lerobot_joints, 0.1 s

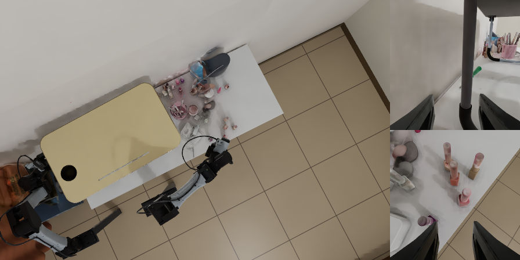R joints -79 96 66 -22 -19 -23, 140 -667 124, 44 -51 -74, -76 -65 1, 39. L joints 1 134 62 80 64 -9, 484 109 114, 45 -89 6, -89 -45 1, 49. Camera 161 -524 1466, 8 -5 -100, -44 -90 1
{"right_j1.pos": -78.5, "right_j2.pos": 96.4, "right_j3.pos": 66.5, "right_j4.pos": -21.8, "right_j5.pos": -19.0, "right_j6.pos": -23.0, "right_grip.pos": 39, "left_j1.pos": 1.1, "left_j2.pos": 133.5, "left_j3.pos": 61.9, "left_j4.pos": 80.2, "left_j5.pos": 64.2, "left_j6.pos": -8.6, "left_grip.pos": 50}

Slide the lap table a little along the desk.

{"right_j1.pos": -79.0, "right_j2.pos": 84.5, "right_j3.pos": 55.4, "right_j4.pos": -14.1, "right_j5.pos": -18.3, "right_j6.pos": -19.4, "right_grip.pos": 39, "left_j1.pos": 1.1, "left_j2.pos": 133.5, "left_j3.pos": 61.9, "left_j4.pos": 80.2, "left_j5.pos": 64.2, "left_j6.pos": -8.6, "left_grip.pos": 51}
